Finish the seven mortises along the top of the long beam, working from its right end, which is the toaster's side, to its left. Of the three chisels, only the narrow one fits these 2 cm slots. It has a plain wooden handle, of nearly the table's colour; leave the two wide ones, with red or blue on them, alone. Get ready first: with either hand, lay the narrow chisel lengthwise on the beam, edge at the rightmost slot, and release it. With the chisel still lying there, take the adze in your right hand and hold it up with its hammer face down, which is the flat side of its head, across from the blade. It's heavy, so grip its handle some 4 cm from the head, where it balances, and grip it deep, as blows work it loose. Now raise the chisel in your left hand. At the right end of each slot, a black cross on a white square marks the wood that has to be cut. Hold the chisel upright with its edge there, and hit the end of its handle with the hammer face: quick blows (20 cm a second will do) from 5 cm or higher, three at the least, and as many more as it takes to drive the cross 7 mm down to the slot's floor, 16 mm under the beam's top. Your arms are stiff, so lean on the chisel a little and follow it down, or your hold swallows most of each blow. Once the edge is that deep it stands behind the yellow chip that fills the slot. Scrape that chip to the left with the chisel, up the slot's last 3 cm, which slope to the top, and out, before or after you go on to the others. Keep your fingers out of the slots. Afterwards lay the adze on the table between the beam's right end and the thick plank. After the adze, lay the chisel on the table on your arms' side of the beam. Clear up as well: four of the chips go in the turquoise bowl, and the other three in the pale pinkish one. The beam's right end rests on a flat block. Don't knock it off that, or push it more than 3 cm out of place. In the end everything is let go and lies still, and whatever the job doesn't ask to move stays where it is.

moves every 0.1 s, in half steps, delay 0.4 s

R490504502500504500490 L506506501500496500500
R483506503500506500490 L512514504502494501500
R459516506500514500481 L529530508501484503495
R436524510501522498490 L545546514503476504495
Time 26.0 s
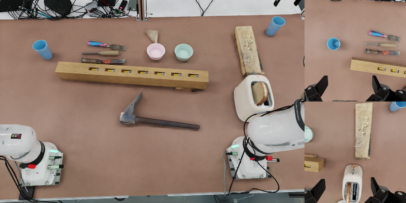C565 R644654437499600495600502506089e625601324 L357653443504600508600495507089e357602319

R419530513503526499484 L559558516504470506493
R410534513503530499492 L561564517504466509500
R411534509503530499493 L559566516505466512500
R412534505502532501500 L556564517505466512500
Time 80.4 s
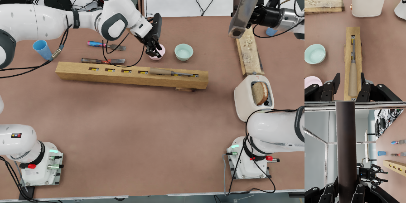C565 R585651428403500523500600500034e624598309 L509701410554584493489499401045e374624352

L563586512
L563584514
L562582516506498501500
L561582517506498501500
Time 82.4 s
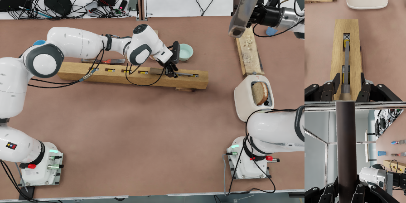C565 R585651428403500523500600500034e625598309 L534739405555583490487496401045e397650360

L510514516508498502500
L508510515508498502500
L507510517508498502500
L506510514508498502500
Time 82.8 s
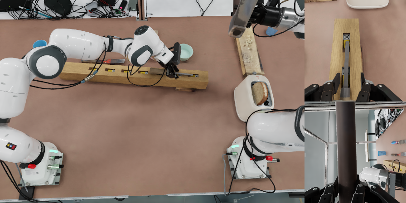C565 R585651428403500523500600500034e625598309 L536741405555583490487496401045e399652360

L507508513506498501500
L505506507
L504504504
hold
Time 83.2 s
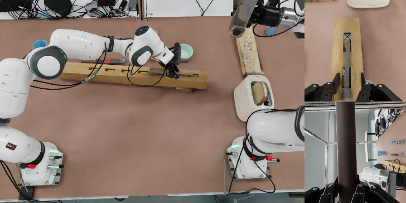C565 R585651428403500523500600500034e625598309 L536742406555583491488497401045e399652360

hold
hold
hold
hold
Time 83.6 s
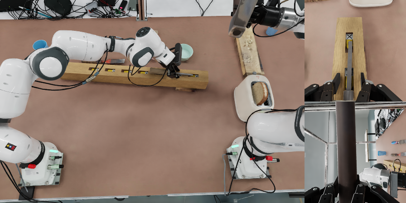C565 R585651428403500523500600500034e625598309 L537743407555583493488499401045e400654360

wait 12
L496498498
L498496499
L498496499500500500460
L498496499500500500460
L498496499500500500460
L498496499500500500473
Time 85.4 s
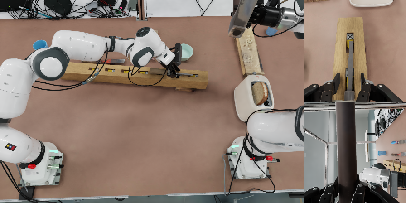C565 R585651428403500523500600500034e625598309 L537743407555583493488500401045e400654360

L498496499500500500488
L498496499500500500490
L498496499500500500490
L496496498500500500490
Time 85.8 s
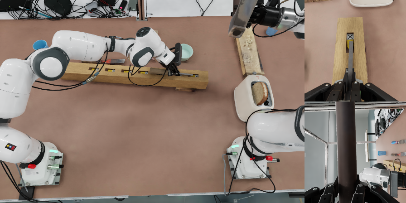C565 R585651428403500523500600500034e625598309 L537743407555583493488500401011e400654360

L496496498
L496496498
L496498498
L499498497
L499484497
L499472497
L508450497500500496490
L515436496499500493490
L532432494497498483490
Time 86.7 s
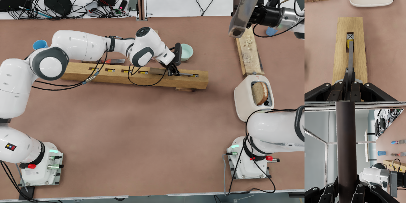C565 R585651428403500523500600500034e625598309 L537743407555584493489500401010e400653360

L548436493495496475490
L563444491494496468490
L572454491493494465490
L580462493491494464490
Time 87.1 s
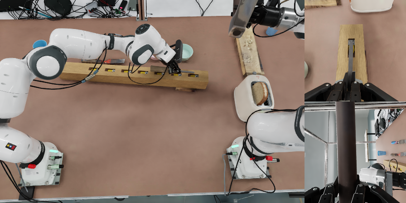C565 R585651428403500523500600500034e625598309 L538736408557582495489501401010e399651359

L586468494489496465490
L592472500489496465490
L597472507491496464490
L590478512494496468490
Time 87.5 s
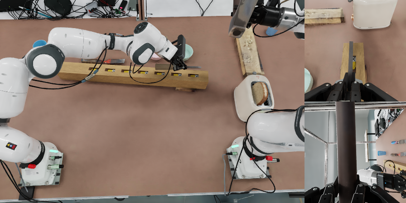C565 R585651428403500523500600500034e625598309 L546725407567574497491503400010e399651360

L580486514494498472490
L557496515460472482490
L539502520422446490490
L526506520394426496490
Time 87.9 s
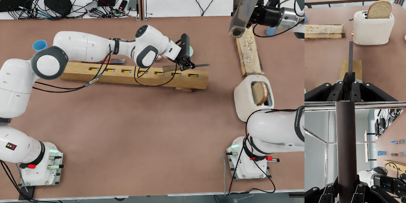C565 R585651428403500523500600500034e625598309 L556719404577564496494501400010e401655360

L517506520385418502490
L514506516381416505490
L513500513379416504490
L512496511379416504490
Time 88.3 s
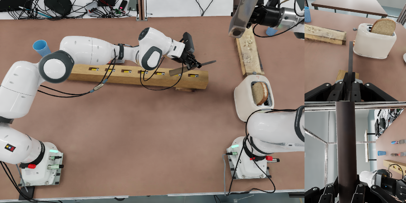C565 R585651428403500523500600500034e625598309 L563717404582557495509478403010e405660358

L512496511378416506490
L511498510378416506490
L512498508377416505490
L513496505377418505490
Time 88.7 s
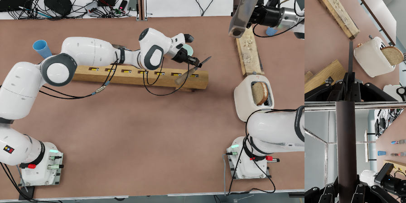C565 R585651428403500523500600500034e625598309 L563718405583556495545429446010e408659356

L513496502377418505490
L514494503377420503490
L515492501377418503490
L515492501377418503490
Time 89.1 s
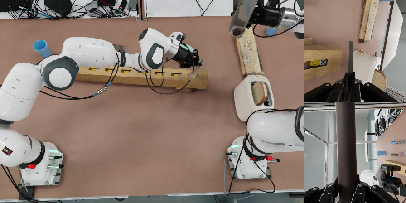C565 R585651428403500523500600500034e625598309 L563719405582556496556420521010e411656352

L516492499377418503490
R478506500495500502490 L519496498415444500490
R457512501489500504490 L520498497453470496490
R437516504485500504490 L525508495479490494490
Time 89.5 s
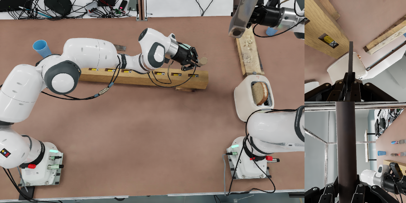C565 R585651428403500523500600500034e625598309 L563719406582557497533457584010e413653349

R426516509482502504490 L527518496489496495490
R442508513486504506490 L526516497494498495490
R447502516486506506490 L527512500496500496490
R454498515487508507490 L526506502496500494490
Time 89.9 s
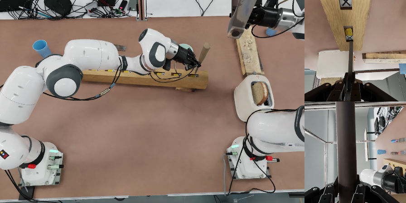C565 R582652427402500521500600498034e624598309 L563719406582558497506497600010e415652347

R458498517487508507490 L526500502496500494490
R468494515492508507490 L526500502499500493490
R470494514492506507490 L525500499499500493490
R472494515492506507490 L523496503499500493490
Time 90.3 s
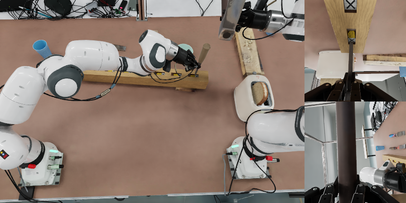C565 R573656427402502520500600491034e623598309 L563721405581558496505500600010e415653347

R474494516492508507490 L520490510503500495490
R473494518493508505490 L512490513
R474494516495506506490 L505490512
R472494515495506506490 L502490510
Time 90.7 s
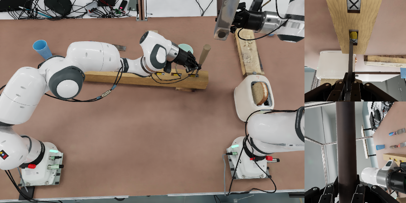C565 R569657427402502520499599486034e622598309 L564723404582557495505502600010e416655347

R474492516495506506490 L498490508
R480492517496506504490 L498490504
R486492515497506505490 L497492501
R490490515497506505490 L496496498
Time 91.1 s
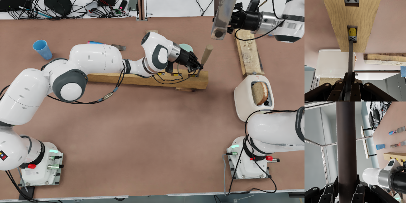C565 R566657427402502520499599483034e622598309 L566723405583556496505501600010e418657346

R492490516497506505490 L496498496
R492490516497506505490 L496498496
R492490516500506504490 L496498496
R494492512500504504490 L496498496
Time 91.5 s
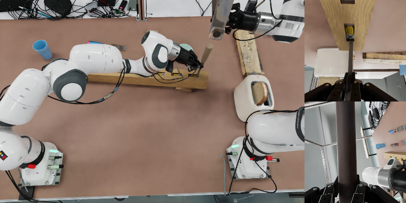C565 R564658427402502520498598482034e621598309 L566722406583556496505500600010e418658346

R496494507 L496498496
R500496504 L496498496
R504498504 L496498496
R505500503 L496500496
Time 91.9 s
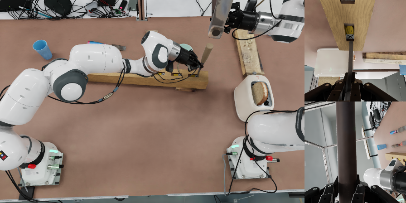C565 R563657428402501522497598481034e621598309 L567722406583556496505500600010e418658346

R504500502 L495502497
L496502500
L497502501
hold
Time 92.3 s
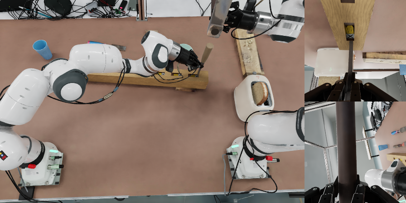C565 R563656429403500523496598482034e621598309 L567721406583556496505500600010e418657346

hold
hold
hold
hold
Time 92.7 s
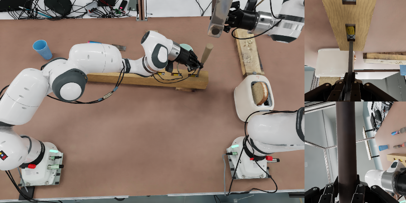C565 R563656429403500523495598482034e621598309 L566721405583556496505500600010e418657346

L500506500
L498512499
L498520499
L498524499499500497490
L499524502
L501524503
L502520505
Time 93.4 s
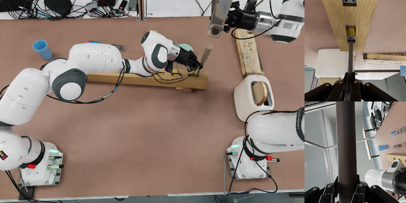C565 R563656429403500523495598482034e621598309 L566722405582556496505500600010e418657346

L504522504
L504528504499498497490
L503534504
L504532504
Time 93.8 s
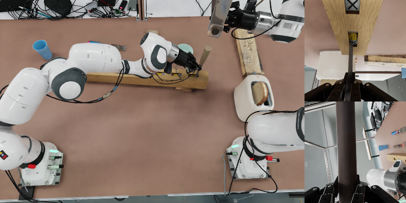C565 R563656429403500523495598482034e621598309 L565725404582556494506501600010e417657347

L505532503
L505534503
L505534503
L505534503
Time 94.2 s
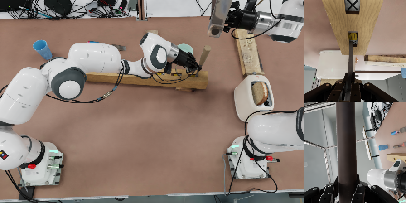C565 R563656429403500523495598481034e621598309 L564725404583556494506502600010e417657347

L504532502
L504532502
L504532502
R500500496 L504532502
R500502491 L504532502
R500530491516500495490 L504532502
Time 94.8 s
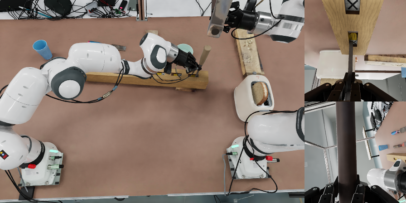C565 R563657429403500523495598481034e621598310 L564725405583555494506502600010e417657347

R500560491533500492490 L504532502
R500588491547500488490 L504532502
R502608492551500488490 L504532502
R501614494554500487490 L504532502
R501610494556500488490 L504532502
R499528493522500496490 L504532502
R501452494490500502490 L504530502
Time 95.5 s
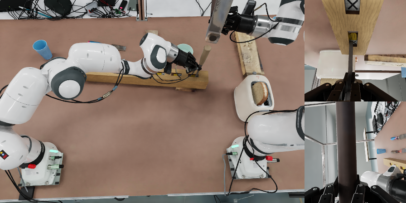C565 R563663428403500523500600497034e622599313 L565725405583555494506502600010e417657347

R500406491470500503490 L504530502
R499368488457500505490 L504530502
R499392484450500506490 L504530502
R499432479448500505490 L504530502
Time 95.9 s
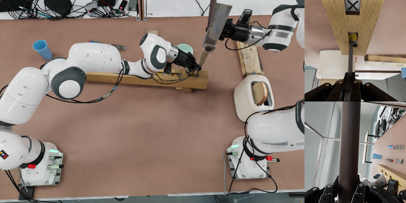C565 R563674429403498523502599515034e623600320 L564725404583555494506502600010e417657347

R499508479479502498490 L503530504
R501570485509502491490 L503530504
R500610487534502486490 L503530504
R500626491547502483490 L503530504
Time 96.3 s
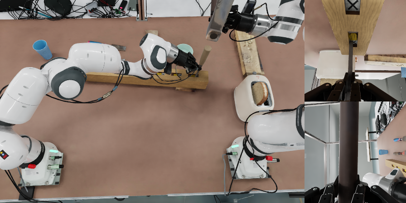C565 R563658430403497522496600494034e622599314 L565725404583555494505502600010e417657347

R498626495551500483490 L503530504
R499618497553500484490 L503530504
R498536495521500490490 L503530504
R499454493489498499490 L503530504
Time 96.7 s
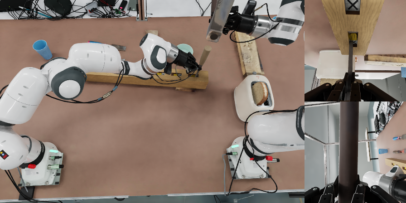C565 R563662428403498523498600498034e622599313 L565725404583555494505502600010e417657347

R499408493470500501490 L503522504
R497378487455498504490 L504522502
R498406481450498506490 L504522502
R497452479448500505490 L504522502
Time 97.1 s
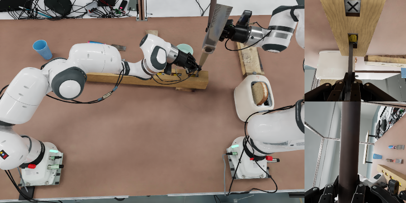C565 R563675429403497523501599515034e623600321 L565726404583555495505502600010e417658347

R497524479479500496490 L504522502
R498578481510502489490 L504522502
R497614483532502485490 L503522504
R497626487545500482490 L503522504
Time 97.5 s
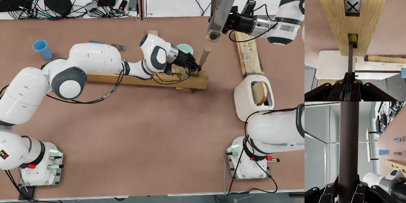C565 R563660430403497523495600494034e622599315 L565726405583555495505502600010e417658347

R496626491551500483490 L503522504
R496618494554498482490 L503522504
R496536494521498490490 L503522504
R497462492490498497490 L503520504
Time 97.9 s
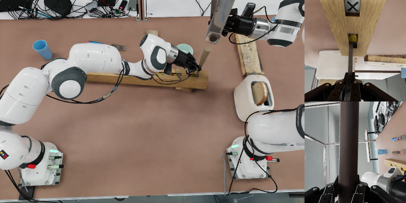C565 R564665429403498524497600498034e622599315 L565726404583555494505502600010e417658347

R496412489471498499490 L504518502
R496370485457498501490 L504518502
R495384479449498503490 L504518502
R495420475449498503490 L504518502
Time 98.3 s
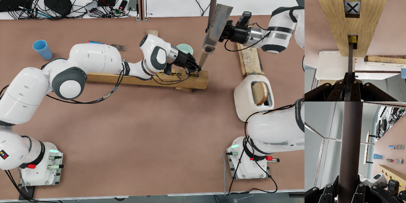C565 R564676429403496523500599515035e624600322 L565726405583555494505502600010e417658348

R494468472462498499490 L504518502
R494506477478500495490 L504518502
R496526482488500494490 L504518502
R496528482493500492490 L504518502
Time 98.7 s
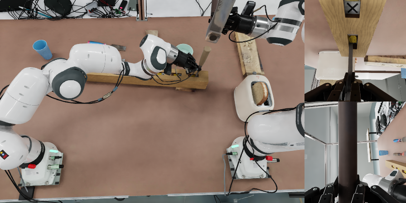C565 R564660431403496523495600494034e623599315 L565726405583555495505502600010e417658348

R495522484495500493490 L504518502
R494516486496498494490 L504518502
R495512488496498494490 L504518502
R496506489 L504518502
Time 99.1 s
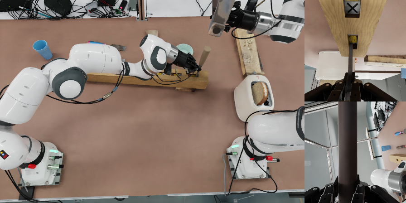C565 R564656429403496523492598483034e622598311 L565726405583555495505502600010e417658348

R497500492 L504518502
R499496493 L504518502
R500494496 L504518502
R502496496 L504518502
